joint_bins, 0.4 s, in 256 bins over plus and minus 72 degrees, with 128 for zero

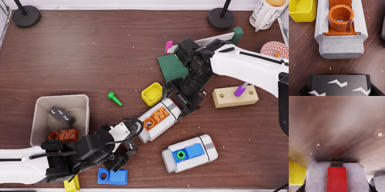R joints 35 127 92 -56 -34 86, 281 -90 39, -33 44 -84, -79 -62 -1, 74. L joints -68 95 35 14 -10 -11, 171 57 38, 42 -56 -71, -80 -60 1, 73. Camera 3 0 723, 43 0 -90, 0 -100 0

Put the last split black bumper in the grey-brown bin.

128 128 127 129 127 129 87 128 128 128 128 128 128 85
